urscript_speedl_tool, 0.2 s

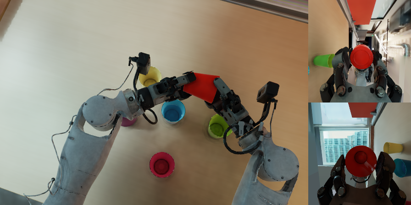R 156 704 261, -54 0 84, 0 100 0, 81. L 94 704 274, 93 1 38, 1 -100 0, 58. Camera 939, 0 96 29, 100 0 0

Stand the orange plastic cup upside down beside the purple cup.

speedl(in_tool([0.000, 0.000, 0.000, 0.00, 0.00, 0.00]), a=5) # right
rq_move(50) # right
speedl(in_tool([0.000, 0.000, 0.000, 0.00, 0.00, 0.00]), a=5) # left
rq_move(218) # left
